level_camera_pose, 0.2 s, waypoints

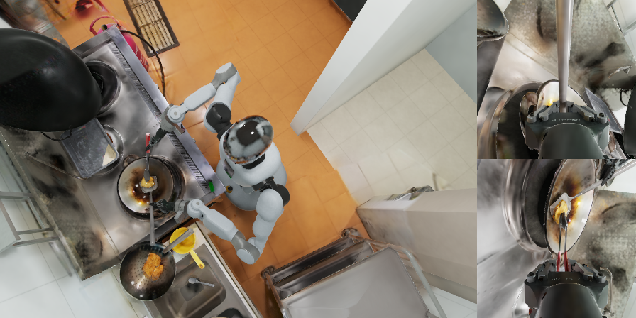R -530 1408 329, -67 49 -56, -14 -83 -55, 25. L -502 1436 7, -94 33 6, -22 -74 64, 14. Camera 1754, 0 98 19, 100 0 0
R367852332433549444486417445025 L374859252406533506478426564014

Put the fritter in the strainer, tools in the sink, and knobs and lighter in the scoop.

R367853332433549444486418445000 L374859252406533506478426564000
